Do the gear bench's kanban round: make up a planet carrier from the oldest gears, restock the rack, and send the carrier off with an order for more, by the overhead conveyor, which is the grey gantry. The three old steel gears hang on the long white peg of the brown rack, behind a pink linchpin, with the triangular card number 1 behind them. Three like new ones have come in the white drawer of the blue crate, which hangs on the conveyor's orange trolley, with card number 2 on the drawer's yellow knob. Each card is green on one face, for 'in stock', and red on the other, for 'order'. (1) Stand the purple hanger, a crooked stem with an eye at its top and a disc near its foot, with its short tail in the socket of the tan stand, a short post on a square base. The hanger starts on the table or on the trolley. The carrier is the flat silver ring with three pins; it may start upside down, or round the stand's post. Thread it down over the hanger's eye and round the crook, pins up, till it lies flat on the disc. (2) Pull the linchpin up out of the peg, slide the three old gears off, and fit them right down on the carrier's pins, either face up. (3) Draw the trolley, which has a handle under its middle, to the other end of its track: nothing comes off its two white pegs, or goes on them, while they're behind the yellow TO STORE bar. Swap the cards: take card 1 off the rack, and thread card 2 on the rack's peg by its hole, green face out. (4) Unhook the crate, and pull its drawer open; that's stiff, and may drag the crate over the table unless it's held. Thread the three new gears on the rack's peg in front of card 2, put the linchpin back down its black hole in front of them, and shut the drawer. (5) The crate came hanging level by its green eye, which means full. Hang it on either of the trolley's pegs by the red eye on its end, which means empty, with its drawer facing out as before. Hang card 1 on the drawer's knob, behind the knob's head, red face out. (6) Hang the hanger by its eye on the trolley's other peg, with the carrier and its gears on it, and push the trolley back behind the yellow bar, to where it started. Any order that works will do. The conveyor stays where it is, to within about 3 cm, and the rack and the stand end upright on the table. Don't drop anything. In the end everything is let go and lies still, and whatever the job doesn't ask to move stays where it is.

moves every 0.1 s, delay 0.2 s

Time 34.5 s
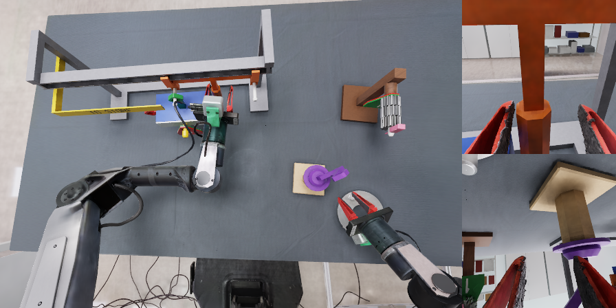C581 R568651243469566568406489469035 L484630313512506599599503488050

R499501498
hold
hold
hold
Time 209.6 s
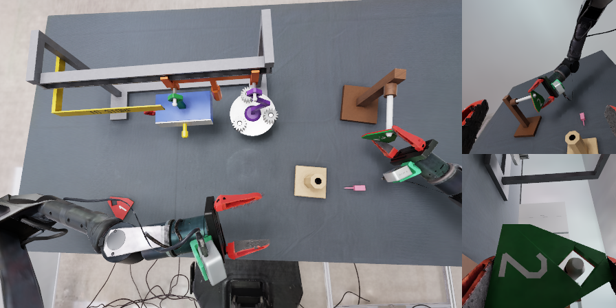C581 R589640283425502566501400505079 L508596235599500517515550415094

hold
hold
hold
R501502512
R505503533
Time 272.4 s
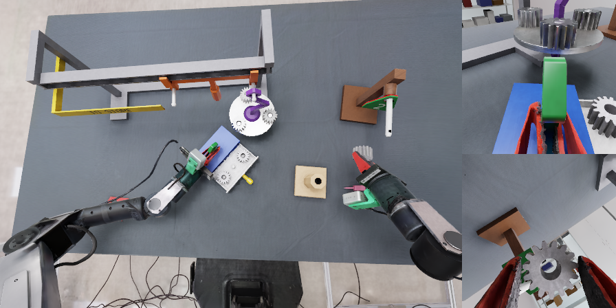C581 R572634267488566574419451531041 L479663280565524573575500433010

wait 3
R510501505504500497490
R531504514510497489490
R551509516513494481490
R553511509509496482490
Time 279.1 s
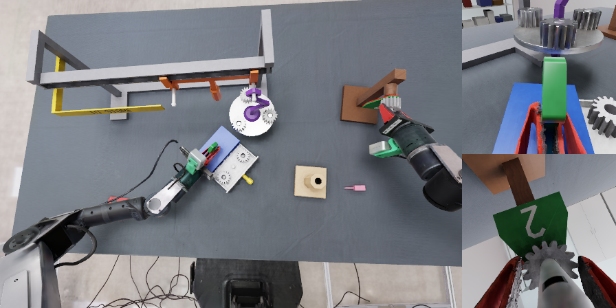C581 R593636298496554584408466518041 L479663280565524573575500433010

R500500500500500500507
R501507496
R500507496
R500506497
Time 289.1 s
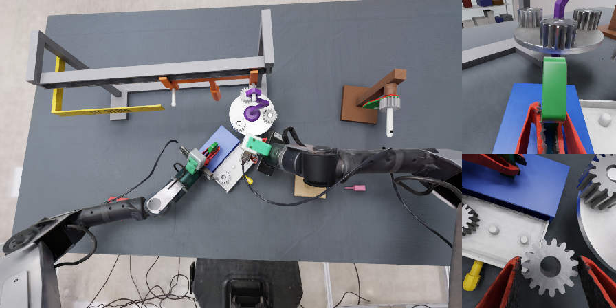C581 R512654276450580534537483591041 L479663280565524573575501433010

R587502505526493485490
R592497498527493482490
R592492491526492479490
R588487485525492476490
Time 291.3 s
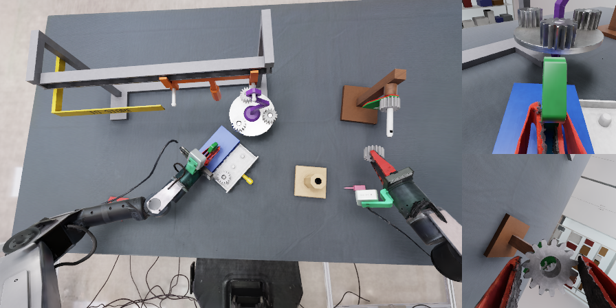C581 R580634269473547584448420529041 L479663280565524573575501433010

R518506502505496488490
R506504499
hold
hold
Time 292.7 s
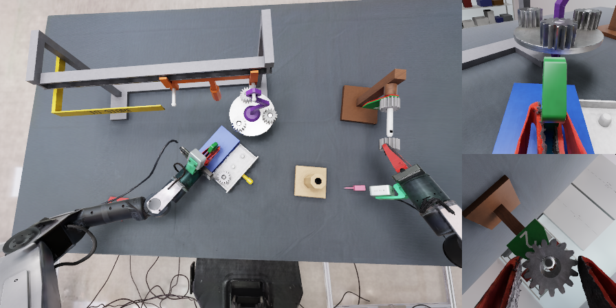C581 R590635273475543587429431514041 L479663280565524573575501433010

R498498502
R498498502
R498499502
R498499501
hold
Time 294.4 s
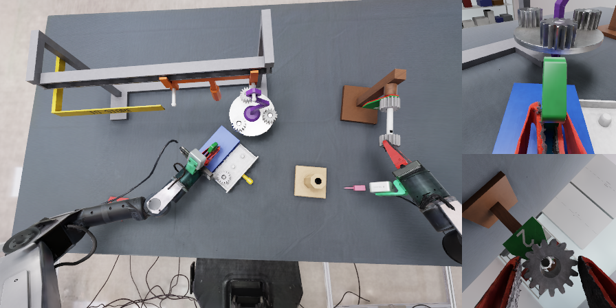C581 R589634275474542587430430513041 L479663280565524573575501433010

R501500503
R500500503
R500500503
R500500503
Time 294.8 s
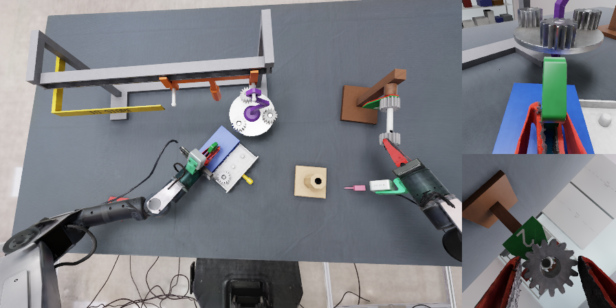C581 R589635275475542587430430513041 L479663280565524573575501433010

R500499502
hold
hold
hold
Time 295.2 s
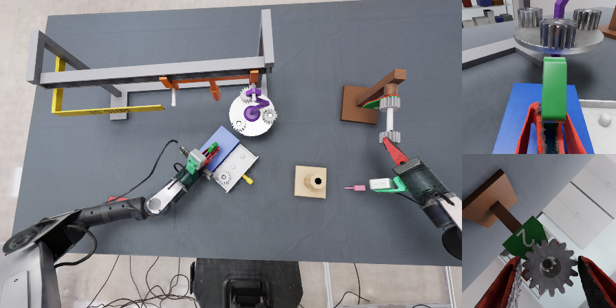C581 R589635276475542587430430514041 L479663280565524573575501433010

R501500509
R504501524
R504500529
R500498518
R498498506
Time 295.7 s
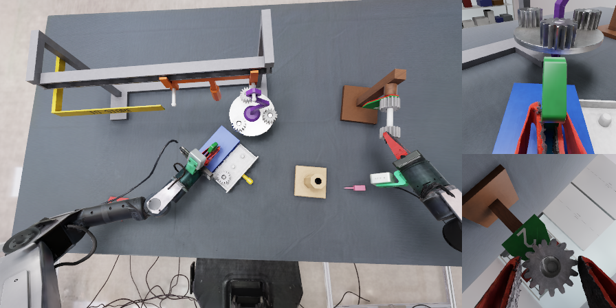C581 R591635282475543587429431514041 L479663280565524573575501433010

hold
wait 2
R502500508
R504501524499500500490
R504500529
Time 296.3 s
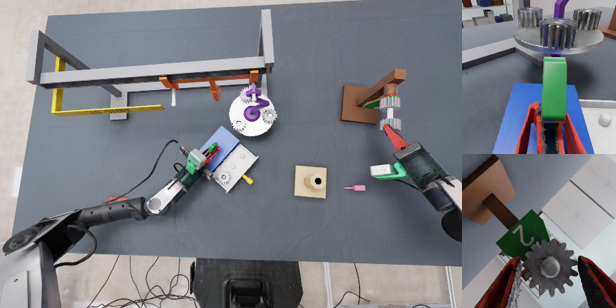C581 R591635285474543587430430513041 L479663280565524573575501433010

R500497519
R498498506
hold
hold
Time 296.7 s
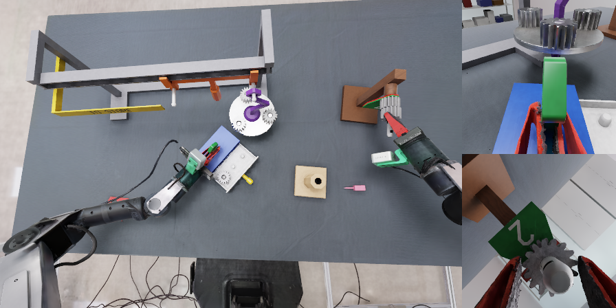C581 R592635292475543587429431514041 L479663280565524573575501433010

hold
R500500501500500501514
R500500501500500501510
R499500500500500500507
R499502499
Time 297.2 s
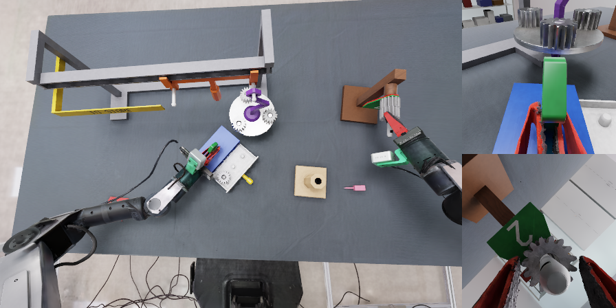C581 R592635292474542587429430513051 L479663280565524573575501433010

R500502499
R500502499
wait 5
R494502495497502506500
R482506485489507517500
R471510475483510524500
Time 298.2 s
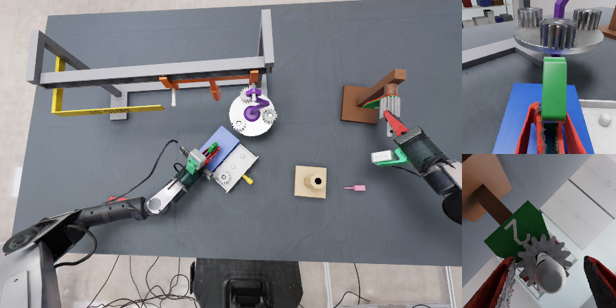C581 R592635292474543587432429515051 L479663280565524573575501433010

R472507476486508520500
R486503488494503508500
R497502496
R501502499
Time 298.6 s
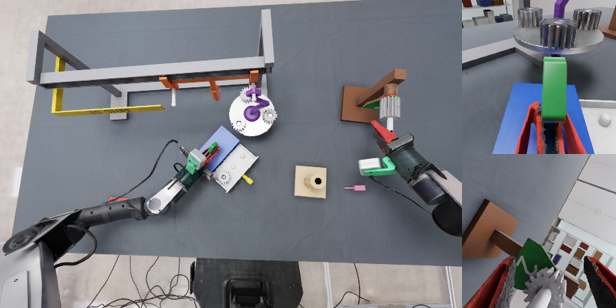C581 R582637284471550581454418534051 L479663280565524573575501433010

R501502499
hold
R496503500498501502500
R483507501495503508500
R464513503491505515500
R444518502486506521500
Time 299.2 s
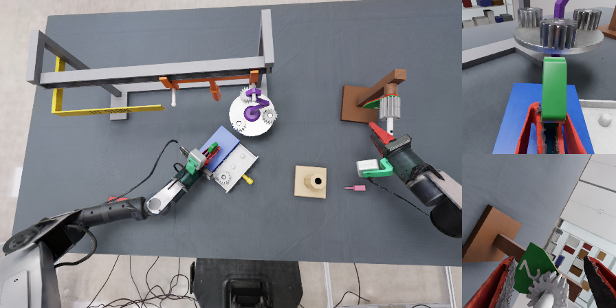C581 R581639284472552581459417539051 L479663280565524573575501433010

R426521498482507524500
R415520492480507525500
R408517486478506524500
R407513479478505522500
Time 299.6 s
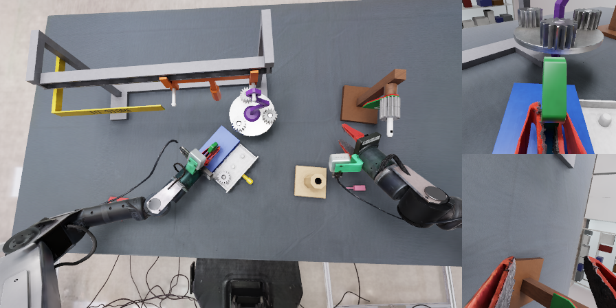C581 R560648284466561572493422563051 L479663280565524573575501433010

R413508476480504519500
R424505474482502514500
R441502477486501510500
R461498485492500506500
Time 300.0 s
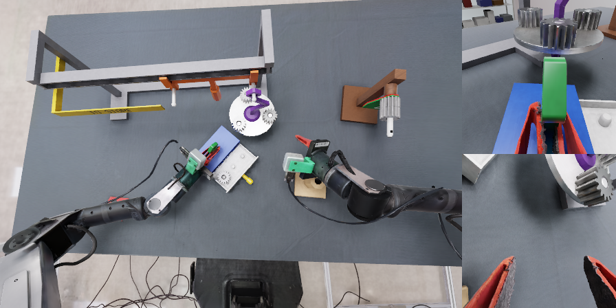C581 R531654275456570556519446582051 L479663280565524573575501433010

R481497493497499503500
R494497499
R499498501
R501498502
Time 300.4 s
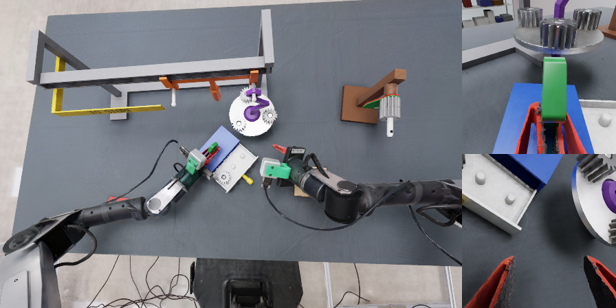C581 R521654271452572551521454586051 L479663280565524573575501433010

R501498502
R501498502
hold
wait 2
R493504498497502501500
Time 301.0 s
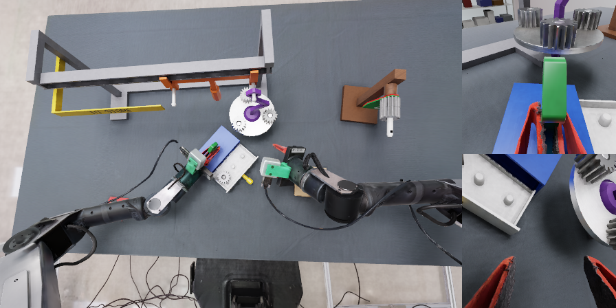C581 R521654271452572551521453586051 L479663280565524573575501433010

R472512492489505504500
R444520482480508507500
R420522471475509509500
R410518461475508509500
R416512457478505507500
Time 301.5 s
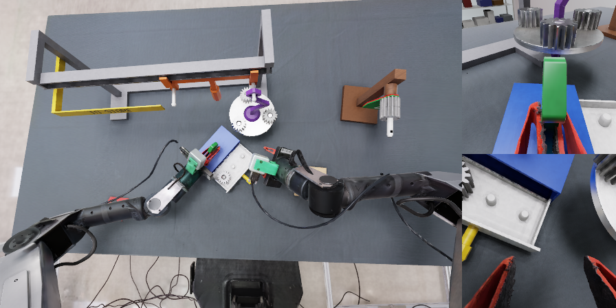C581 R507660268453579540538478590051 L479663280565524573575501433010

R439506465485502504500
R468501481494499502500
R489500492
R498502498
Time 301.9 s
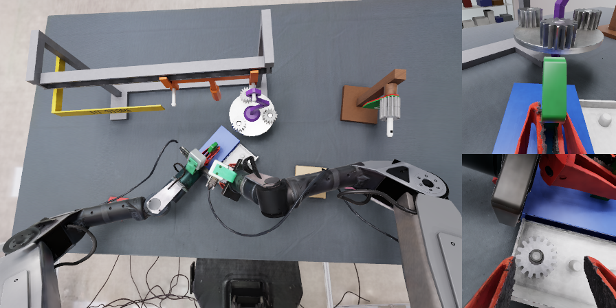C581 R484663256449582525544500590051 L479663280565524573575501433010

R500503498
R500502499
R500502498
R500502499
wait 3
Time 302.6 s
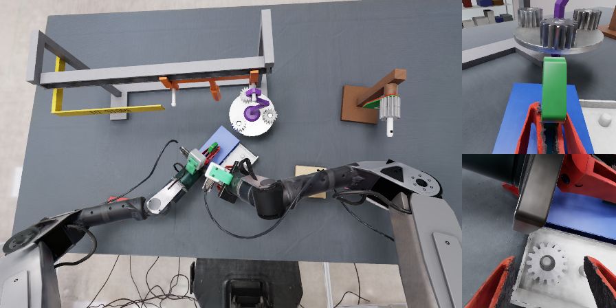C581 R484664256449583525544500590051 L479663280565524573575501433010

hold
R499508500
R499523500
R500529498
R500519495
R500507496
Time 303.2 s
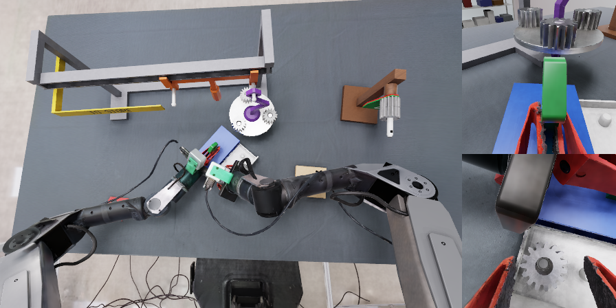C581 R484670257450583526544499590051 L479663280565524573575501433010

hold
hold
hold
R500500501500500500473
R500500501500500500473
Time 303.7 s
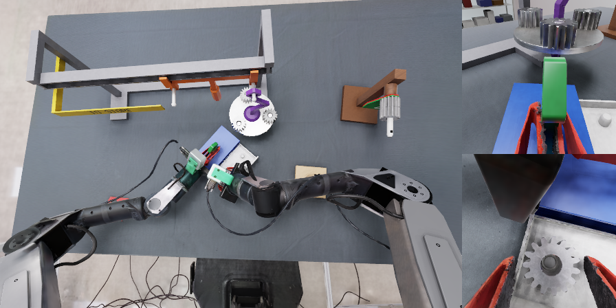C581 R484672256450583525544500590051 L479663280565524573575501433010

R500500501500500500484
R500500501500500500484
R500500501500500500484
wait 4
R500495500
R500490500
R499473499
R499458500
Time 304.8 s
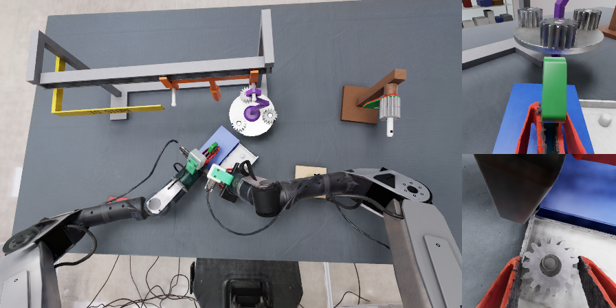C581 R484672256450583524545501589041 L479663280564524573575501434010

R508455503
R517459508503499501490
R516475509
R510489508
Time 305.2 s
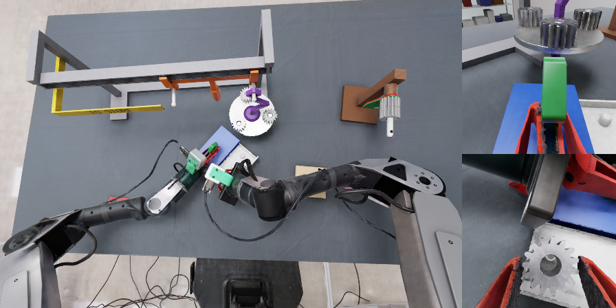C581 R486658254450584523544502590041 L479663280565524573575500434010

R503496503
R500496499
R499496499
R499496499
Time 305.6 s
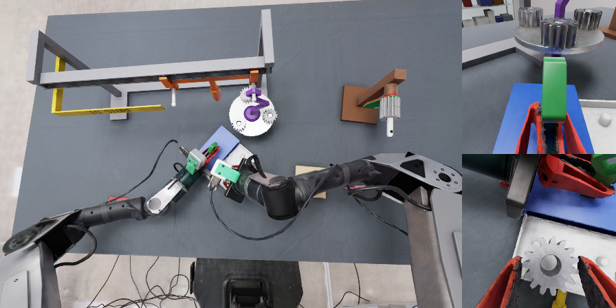C581 R489656257451584524545500589041 L479663280564524573575500434010

R499497500
R499498500
hold
R503499503502499501490
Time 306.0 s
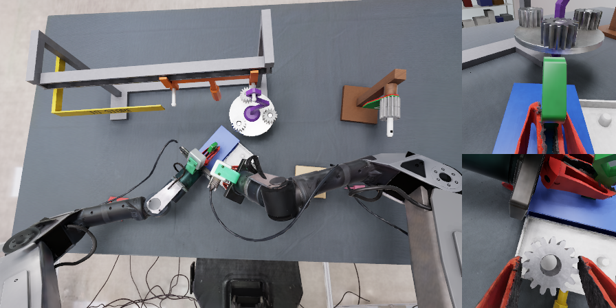C581 R489656256451583524545500590041 L479663280564524573575500434010

R511500508505498501490
R525503515510496501490
R541506520515495500490
R556507521519494498490
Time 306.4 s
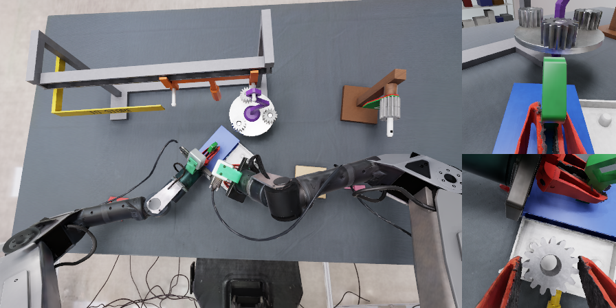C581 R491654259447580529540493591041 L479663280564524573575500434010

R568507520523493495490
R577503516526492492490
R584499510527491489490
R586495503528491486490
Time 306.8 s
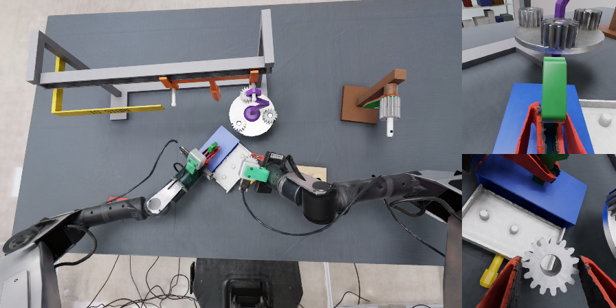C581 R511653267445569547525460588041 L479663280564524573575500434010

R585491497528491482490
R579488489526491480490
R569485484524490480490
R559484482521491480490
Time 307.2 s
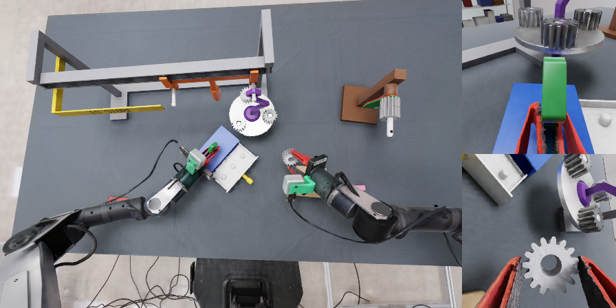C581 R539647267448556564498424565041 L479663280564524573575500434010

R549486482517493482490
R536489485512495485490
R523495489507497490490
R512499494503499496490
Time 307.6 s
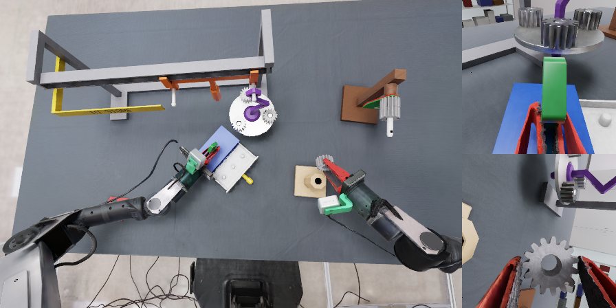C581 R556640261452550572471413541041 L479663280564524573575500434010

R504502497
R501502498
R501502498
R501502498
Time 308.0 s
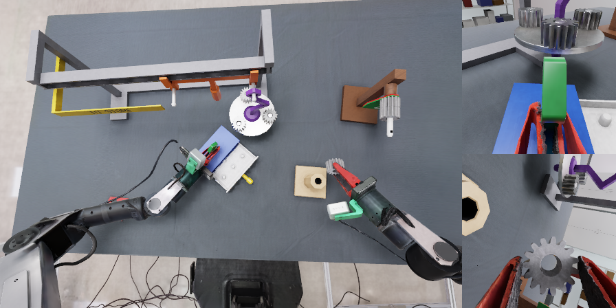C581 R558639260452549573468413538041 L479663280564524573575500434010

R501502499
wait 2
R519499509506500492490
R561494528519501474490
R598487539528502459490
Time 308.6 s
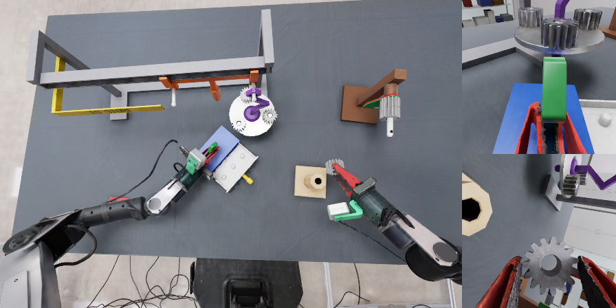C581 R559639260452549573465413535041 L479663280564524573575500434010

R594485531523504463490
R553490513510504481490
R516495503502501495490
R501497502
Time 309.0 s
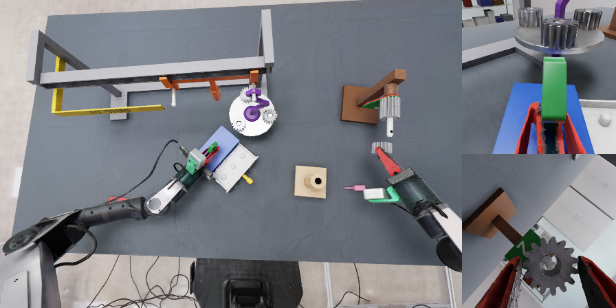C581 R589636271475543587430430514041 L479663280564524573575500434010

R501498502
R502498502
R502498502
R501499502
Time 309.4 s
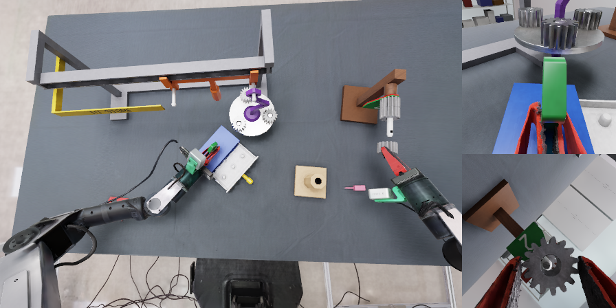C581 R588635271473543586430430513041 L479663280564524573575500434010

hold
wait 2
R502499503
R504498508500501500490
R504498510
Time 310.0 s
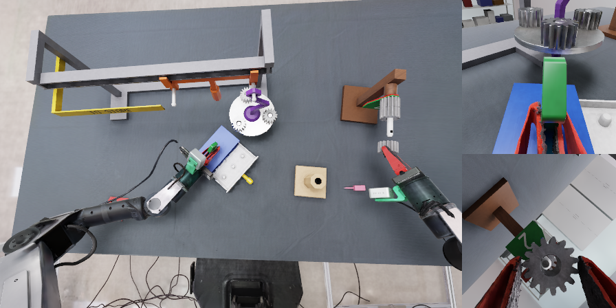C581 R588635271474543587430430513041 L479663280564524573575500434010

R501498507
R498499503
R497500501
R497500500
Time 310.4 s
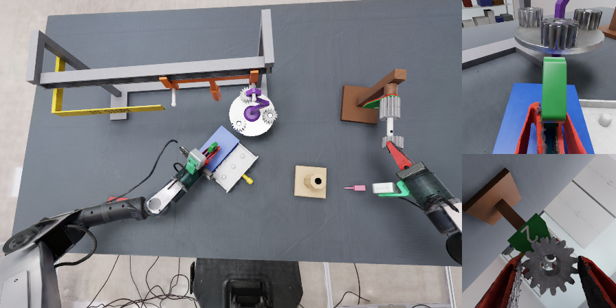C581 R591634274476543587429431514041 L479663280564524573575500434010

R497500500
R497501500
R498501500
hold
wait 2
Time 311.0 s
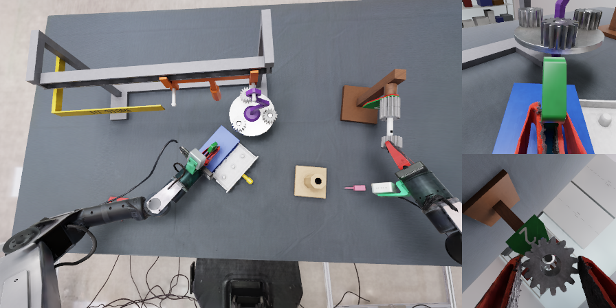C581 R590634274475543587430430514041 L479663280564524573575500434010

R500500501
R500500502
R500500503
R500500503
R500500503
R500500503
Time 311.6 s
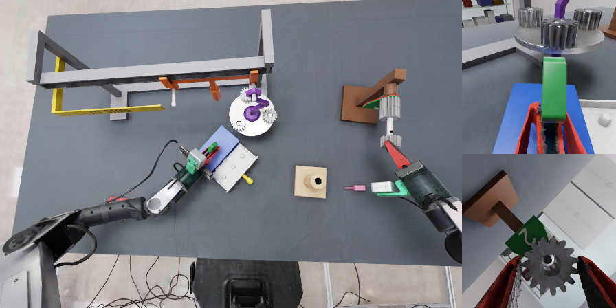C581 R590634274475543587430430514041 L479663280564524573575500434010

R500500504
R500500504499499500490
R500499504
R501498504
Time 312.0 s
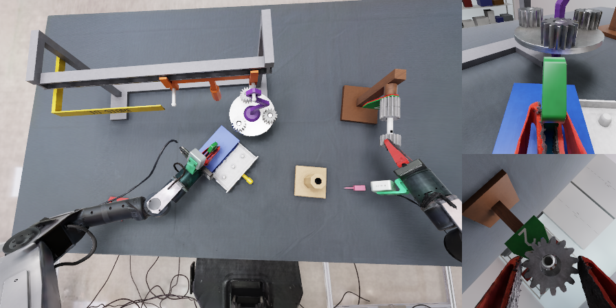C581 R590635275474543586430430514041 L479663280564524573575500434010

R501499504
R501500503
hold
hold
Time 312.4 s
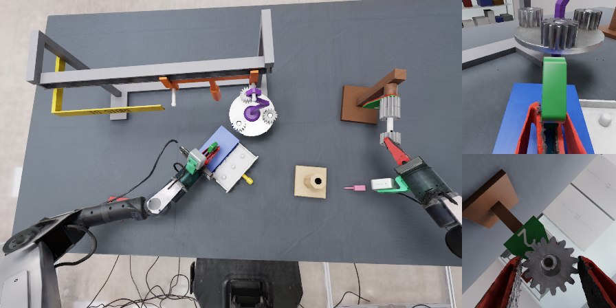C581 R590635276474543586430430514041 L479663280564524573575500434010

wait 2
R502500510
R504501528
R504499535
R501498522
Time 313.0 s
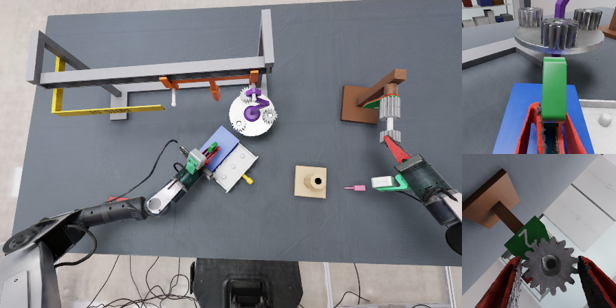C581 R591635280473544586429431513041 L479663280564524573575500434010

R499498508
hold
hold
hold
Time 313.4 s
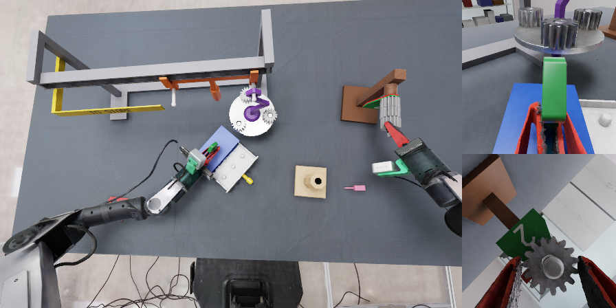C581 R592635286474543586429430514041 L479663280564524573575500434010

R500499500500500501516
R500499500500500501516
R500500500501500500512
R500502499
R500503498
